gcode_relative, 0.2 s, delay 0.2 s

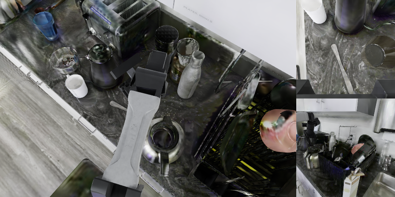R 359 202 157, 8 51 -85, 99 -15 0, 35. Camera 152 5 782, 34 27 -90, 63 -78 1

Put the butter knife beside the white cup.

G91 G1 X-3.2 Y12.8 Z-24.2 A-1.6 B0.6 C4.9 S40.1
